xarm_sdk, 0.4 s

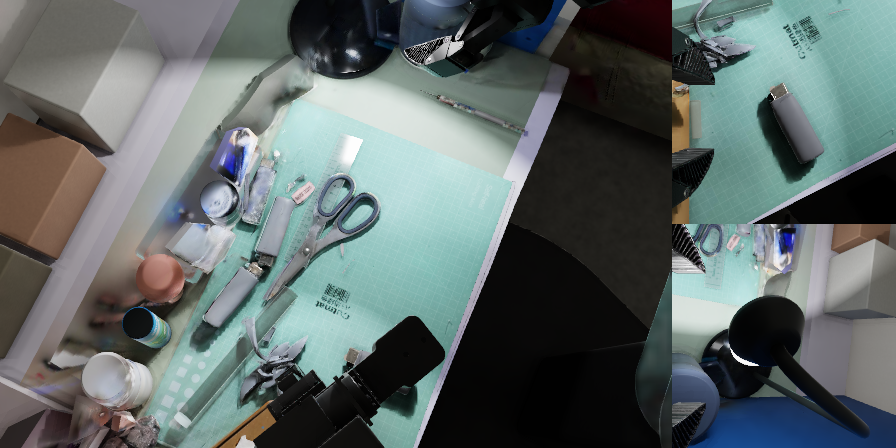R 272 -243 200, 57 4 -82, 12 -99 4, 105. L 206 169 52, 2 -3 -100, -88 47 -3, 57. Camera 197 142 878, 9 -21 -97, -91 -40 0
right.set_servo_cartesian([271.9, -243.4, 200.5, 177.5, -34.9, 8.4])
right.set_gripper_position(850)
left.set_servo_cartesian([206.3, 169.1, 52.5, -178.2, -0.9, -118.3])
left.set_gripper_position(464)

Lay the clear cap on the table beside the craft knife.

left.set_servo_cartesian([208.6, 183.1, 53.9, -178.6, 0.0, -115.9])
left.set_gripper_position(473)
